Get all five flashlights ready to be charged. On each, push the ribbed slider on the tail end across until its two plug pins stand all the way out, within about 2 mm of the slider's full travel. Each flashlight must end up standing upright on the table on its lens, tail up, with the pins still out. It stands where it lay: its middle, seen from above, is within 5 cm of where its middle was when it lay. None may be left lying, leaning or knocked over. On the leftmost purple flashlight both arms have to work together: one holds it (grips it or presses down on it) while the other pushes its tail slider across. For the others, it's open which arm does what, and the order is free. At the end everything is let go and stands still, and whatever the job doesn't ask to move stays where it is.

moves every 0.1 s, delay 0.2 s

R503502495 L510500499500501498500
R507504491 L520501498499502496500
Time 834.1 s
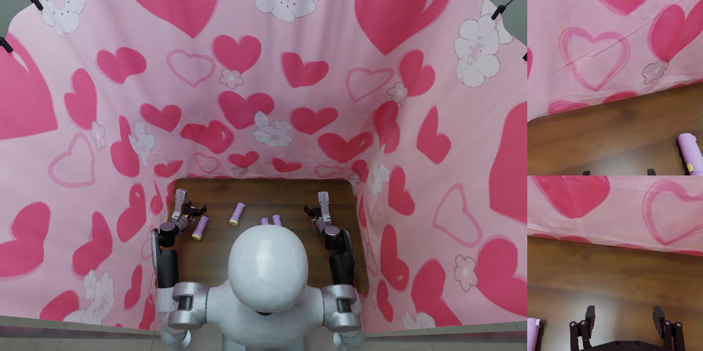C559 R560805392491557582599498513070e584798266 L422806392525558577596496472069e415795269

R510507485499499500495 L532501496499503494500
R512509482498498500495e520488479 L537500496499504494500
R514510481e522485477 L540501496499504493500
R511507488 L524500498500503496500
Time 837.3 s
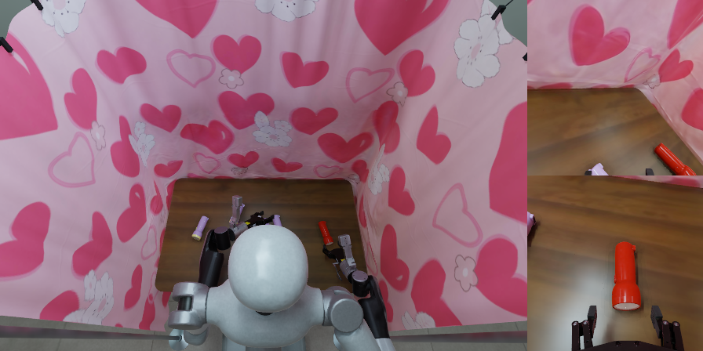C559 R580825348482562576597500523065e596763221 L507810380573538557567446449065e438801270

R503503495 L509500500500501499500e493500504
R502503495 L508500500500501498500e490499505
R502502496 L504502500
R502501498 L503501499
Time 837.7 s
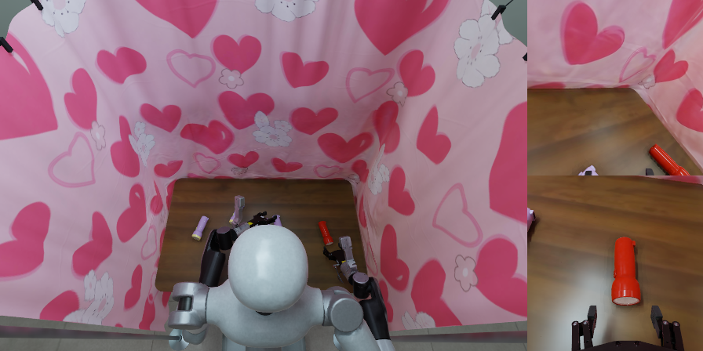C559 R581825347482562576597500523065e595762220 L510810380575536556566445449065e437801270

hold
hold
hold
R501505504
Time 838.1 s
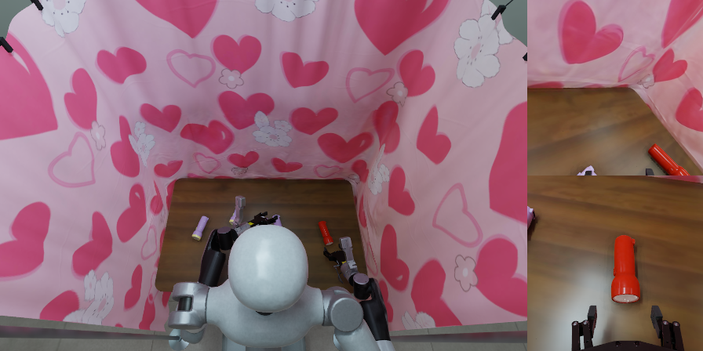C559 R581826346482562576597500523065e596763221 L510810380575536556565445449065e436801271

R500510509
R498517518
R497522523501499500500 Le491499504
R495519525 Le489499504
R495514523 L498501500
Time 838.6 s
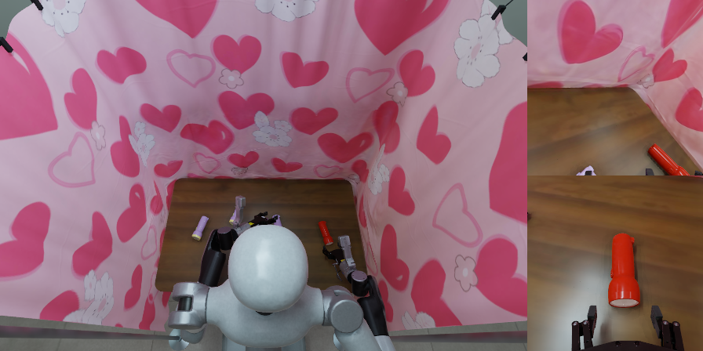C559 R581832352482562576597500523065e597767225 L511810380575536556565444449065e435801271

R496507518
R497504512
R499501507501500500493
R500500503501500500493
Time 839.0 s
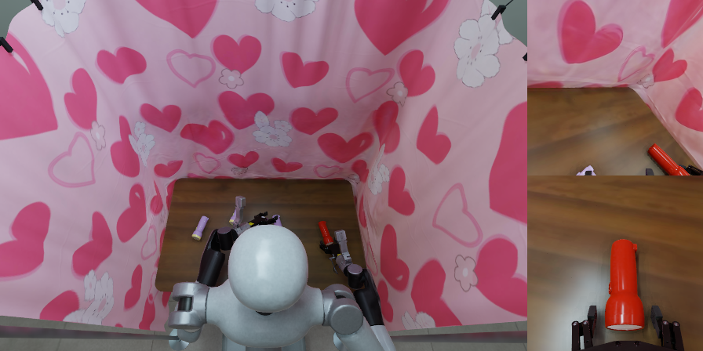C559 R579836358481562576597500523065e599773231 L511810380575536556565445449065e433800272

R500500501500500500486
R499500500500500500486
R499500500500500500486
R499499500500500500486
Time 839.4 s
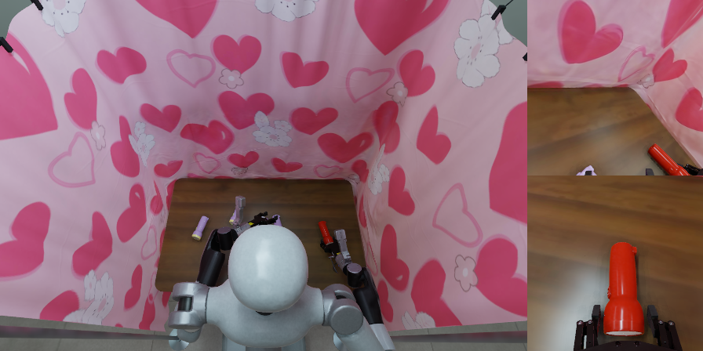C559 R579837359481562577597500523050e599774232 L510810380575536556565445449065e433800272

R500499500500500500486
R500499500500500500486
R500500500500500500493
R499500501500500500493
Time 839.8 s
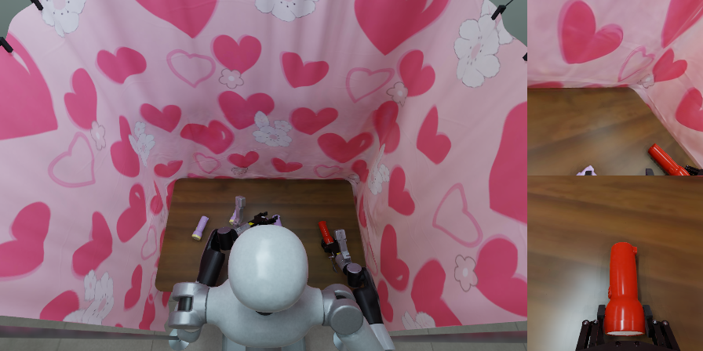C559 R579837359482562577597500523045e599774232 L510810380575536556565445449065e433800272

R498492501502500501493 L504498500499500500500
R497485502505499501490 L508497500
R492474505510498503490 L517492499498501499500e503501510
R489468506513497504490 L522490498497502499500e505501513
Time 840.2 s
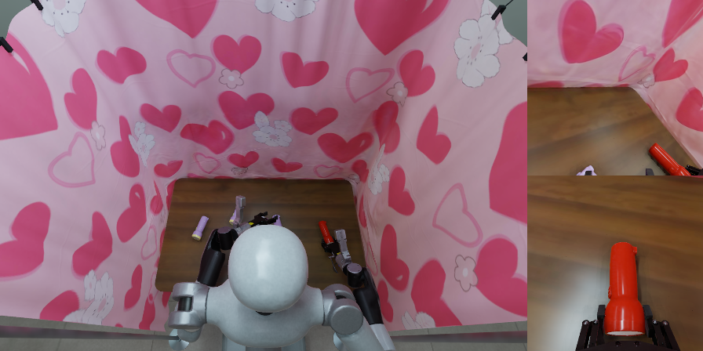C559 R579834360481559578597500524045e598774231 L512810380574537556566444449065e434800273

R486472508515496505490 L524488498497503500500
R484480510516496506490 L525488498497502499500
R482487510516496507490 L526487498498502498500
R480487512517496507490 L526488497497502498500e507500514
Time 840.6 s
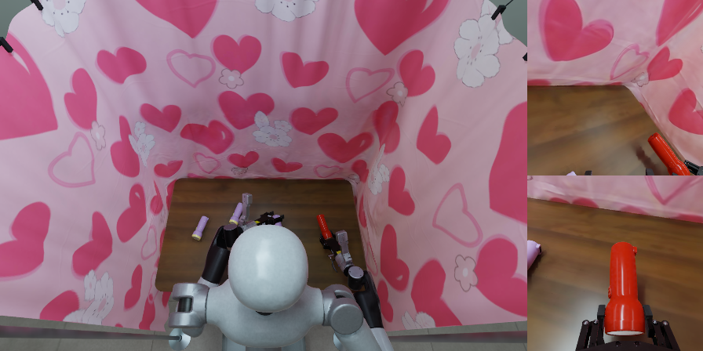C559 R574823363473540588596501529045e596774229 L520805379576539552564442450065e438801277

R480487512517496506490 L526489497497502499500e505499517
R480486513517496506490 L524490498498502500500
R481486513517496507490 L525490498497502499500
R483488512516496506490 L523490498497502499500
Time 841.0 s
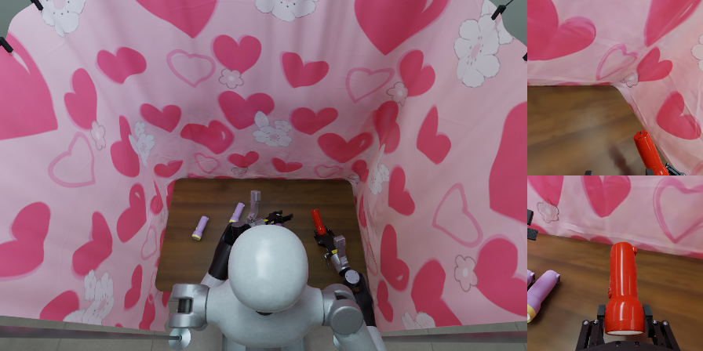C559 R566817367465515592593501535045e592780232 L530801378578539549562439451065e443801282

R488492509511498504490 L517493498e499498514
R490493508508498503490 L513494498498501500500e492498515
R491492507508498503490 L509498500
R492492506508498503490 L511496499
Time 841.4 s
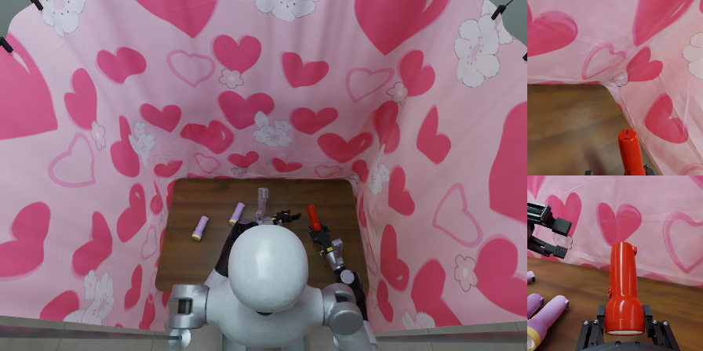C559 R560814371460496592592500540045e588786237 L537798377579540546560436452065e447800285

R493494505506499503490 L510497498499501499500
R494495505505499502490 L508498498e490497513
R496496503504499501490 L505499499e483497515
R496496503504499502490 L503501501500501502500
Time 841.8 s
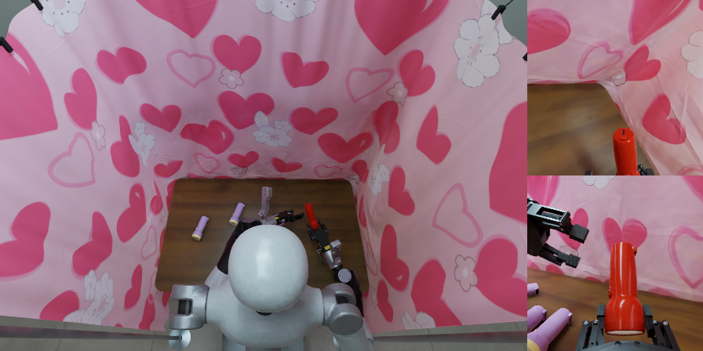C559 R558812373459487590591499542045e586789241 L541795377580539545559434453065e447800289

R495495504504499502490 L505500500
R494495505505499502490 L507498499
R496496503504500501490 L505499498e492497510
R498498502 L503500499e490497510
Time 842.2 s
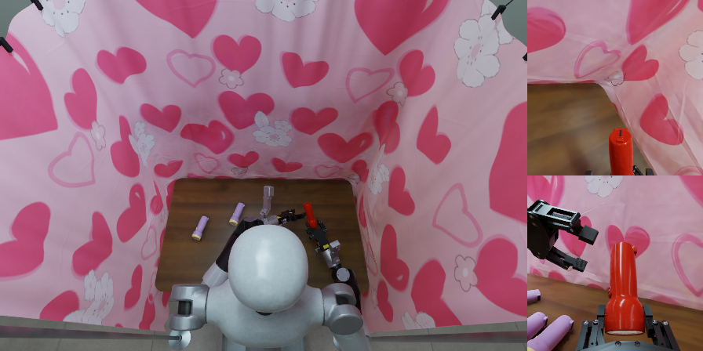C559 R556810374458481589590498543045e585790243 L542795377580540545559435452065e443799293

L499503501
L500502500
L500502500
L500502500
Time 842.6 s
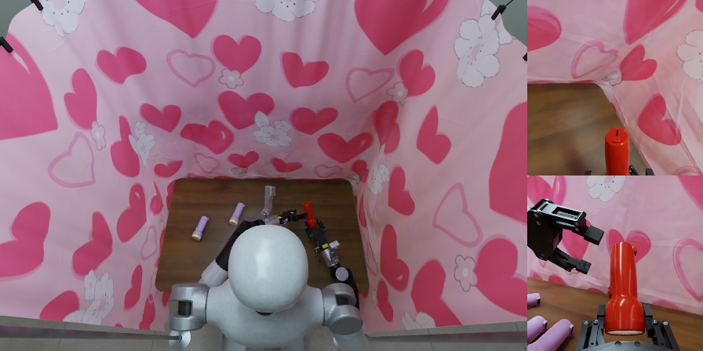C559 R556810374458480589590498543045e584791244 L543795377580540544559435452065e442798295

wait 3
L505503503
L510505506
L519507509499500499500
L526509513e505492523
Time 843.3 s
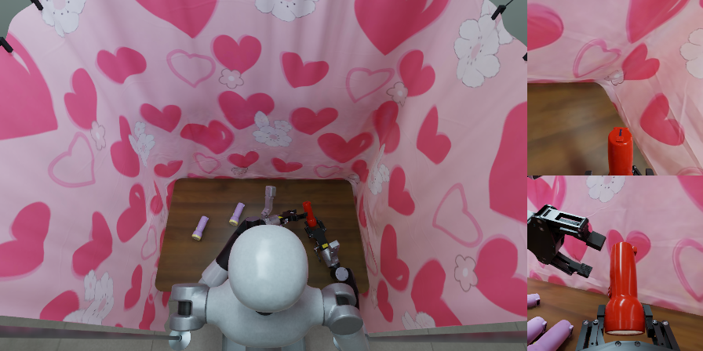C559 R556810374458480589591498542045e584791244 L545797378580541545560435453065e443798296

L523508511e500491524
L515507509
L508503504500501500493
L504500500500501500493
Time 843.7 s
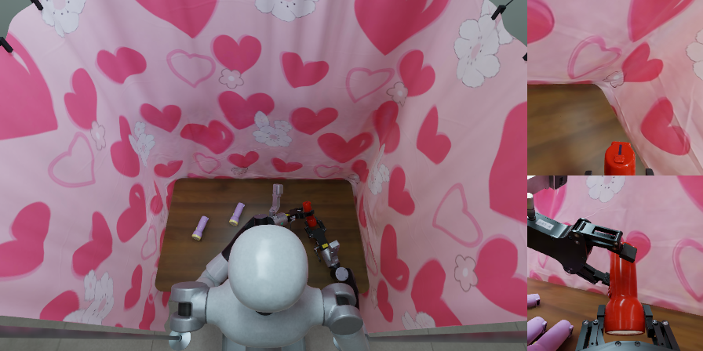C559 R556810374458480589591498542045e584791244 L553800382580541545560435453065e444796302

L501498499500500500486
L501499499500500500486
L502498498500501499486
L502498498500501499486
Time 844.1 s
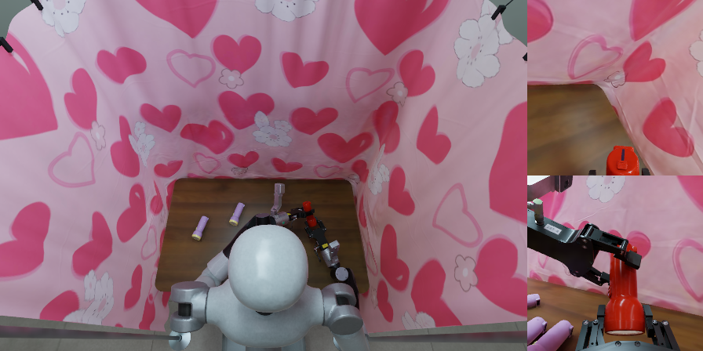C559 R556810374458480588591498542045e584791244 L553801383579541545560435453053e445795303

L501499499500500500486
L500500499500500500486
L500500500500500500486
L500500500500500500493
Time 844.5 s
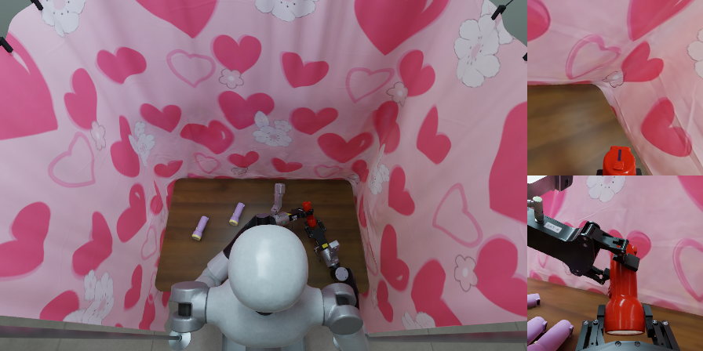C559 R556810374458480588591498542045e584791244 L554800382580541544559435453037e445795303

L500500499500500500493
R501500499500500500518 L500500499500500500493
R501500499500500500518
R503502495498500500515 L501501499503501501490e488495510
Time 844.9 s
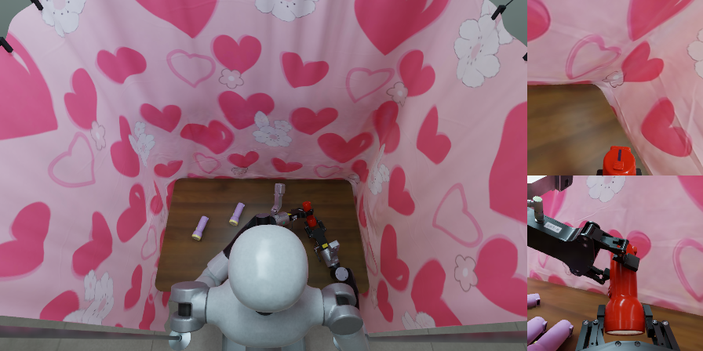C559 R556810374458479588591498542047e584791243 L554800382580541544559435453037e444795304

R505505490497501499500 L501501499506503502490e483494513
R510506482494502498500 L503503500512505505490
R514507477491503497500 L506505499516506506490
R518503477488504496493 L513508495517507506490
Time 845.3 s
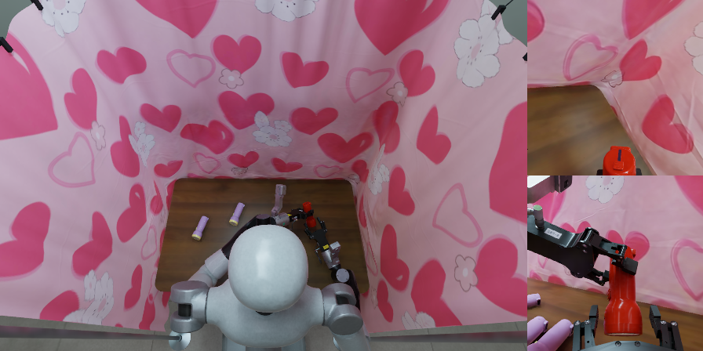C559 R557810371459482590591499541062e585788239 L554801382580539546560441445037e441793307

R519499480486505495493 L517510494516506506490
R520495482486506495486 L522511492516506506490
R520495482485506495486 L523511492517507506490
R519495487485506495486 L526513489517507506490e507492513
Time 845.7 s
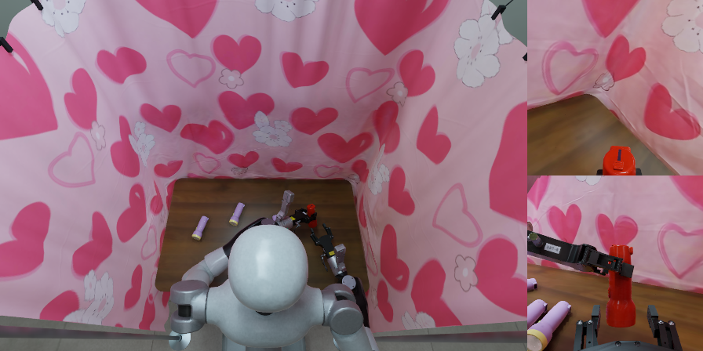C559 R565809364466500594594501534053e588779229 L560805381581534548559462429037e439791311

R518494491486506495486 L528516488516507506490
R516494496487505496486 L529517486515507506490
R509497498493503497486 L518509492508504503490
R502499499498500498486 L507502496
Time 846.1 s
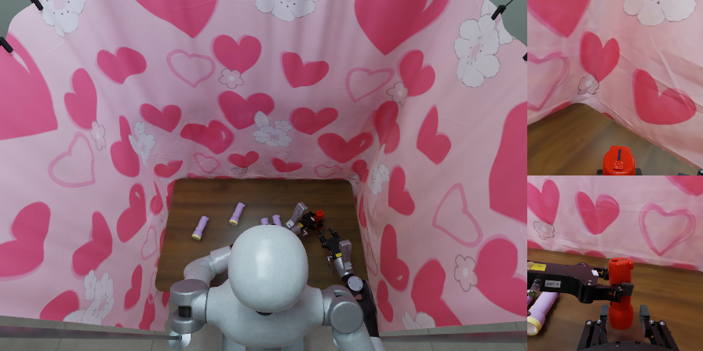C559 R572806360475521594597502525033e590770222 L570812376582530548554486417037e442789314

R500503498499500500486 L501498501
R500503498499500500486 L501498500
R501503499499500500488 L501498500
R500503499499500500491 L501498500
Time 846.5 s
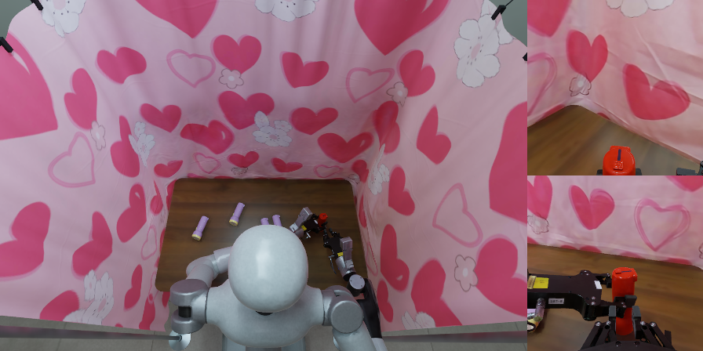C559 R573805360476522594597501525014e591769221 L572813375583530548553487416037e444789315

R500503499499500500493 L501498500
R501503499 L501498500
R501503499 L501498500
R500503499 L501498500
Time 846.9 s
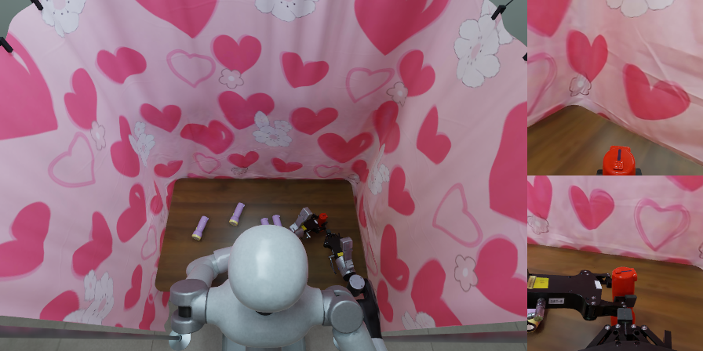C559 R573805360476522594597501525000e591768221 L572813375583530548553487416037e445789315

R500503499
R501503499
R501503499
R500503499
R501503499497501499500 L507506497503501501490
R501503499495502498500 L513512494507502503490
R501502500496501498500 L511512493505502503490
R502503502497500499500 L509510495504502502490
R504504503497501499500 L509510496505501502490
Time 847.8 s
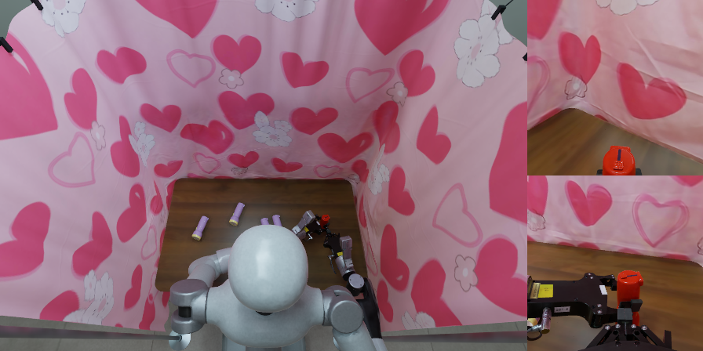C559 R573805360477526594597501523000e591768222 L575815373583528547551493414037e447789315

R504502504497501498500 L510511494504502502490
R503501503497501499500 L507508495503501501490
R503501504498501499500 L503509498
R504503504498501499500 L501509499e501497504
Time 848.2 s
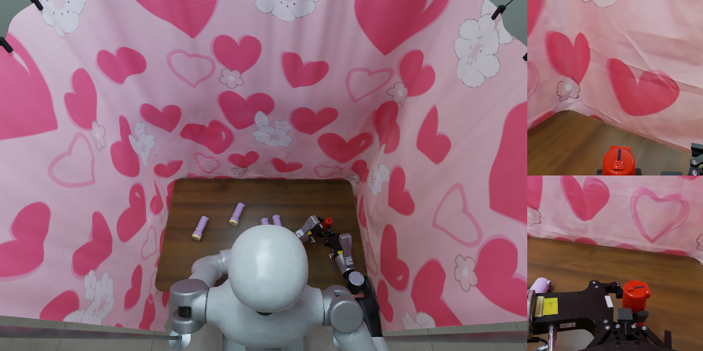C559 R574806362479530593598501522000e593769223 L579818372584527548550499413037e450788315

R504503504497501499500 L500510499e500497505
R504503504497501499500 L499508500
R503501505 L499509500
R503501503498500499500 L500507499
